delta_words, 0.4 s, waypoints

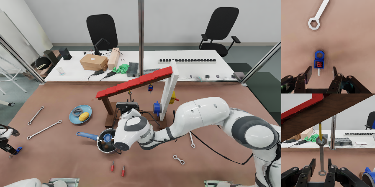R -74 641 446, 3 34 94, 100 0 -3, 31. L -939 881 169, -8 97 -22, 94 0 -34, 52. Camera 930, 0 78 63, 100 0 0

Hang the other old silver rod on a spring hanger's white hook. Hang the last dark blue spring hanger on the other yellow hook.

R left 1 tipaway 0 open 1 L left 9 down 4 away 4 cw 1 close 1
